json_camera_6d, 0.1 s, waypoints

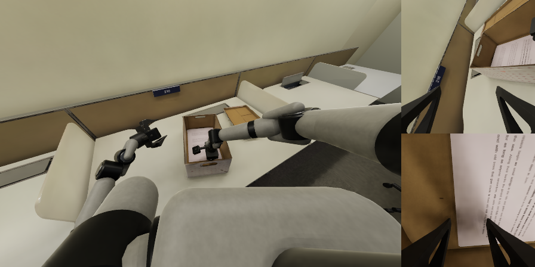R 62 144 715, -1 64 77, -13 -77 63, 54. L -195 -24 546, 53 -45 72, 40 88 26, 84. Base. Camera 641, 0 -69 -72
{"right": {"position": [0.062, 0.144, 0.715], "rotation": [-0.992, 0.092, -0.086, -0.126, -0.765, 0.631], "gripper": 0.054}, "left": {"position": [-0.195, -0.024, 0.546], "rotation": [0.746, -0.149, -0.649, 0.402, 0.878, 0.260], "gripper": 0.084}, "base": [0.000, 0.000, 0.000]}

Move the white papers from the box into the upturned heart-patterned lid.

{"right": {"position": [0.061, 0.146, 0.717], "rotation": [-0.993, 0.091, -0.072, -0.116, -0.769, 0.629], "gripper": 0.055}, "left": {"position": [-0.196, -0.024, 0.546], "rotation": [0.746, -0.149, -0.649, 0.403, 0.877, 0.262], "gripper": 0.085}, "base": [0.000, 0.001, 0.000]}
